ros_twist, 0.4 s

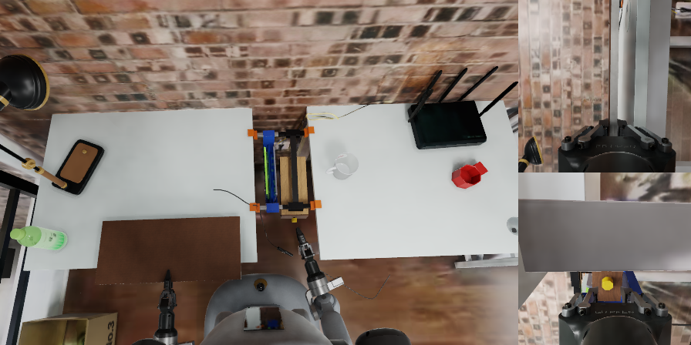R 328 -154 -90, 96 28 0, 0 -1 -100, 35. L 188 304 39, 100 0 -2, -2 0 -100, 12. Camera 168 5 1148, 31 -1 -95, -4 -100 0

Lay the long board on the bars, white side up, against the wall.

right_twist: {linear: {x: 0.000, y: 0.000, z: 0.000}, angular: {x: 0.00, y: 0.00, z: 0.00}}
right_gripper: {position: 0.034}
left_twist: {linear: {x: 0.001, y: -0.001, z: 0.007}, angular: {x: 0.00, y: -0.01, z: 0.00}}
left_gripper: {position: 0.000}
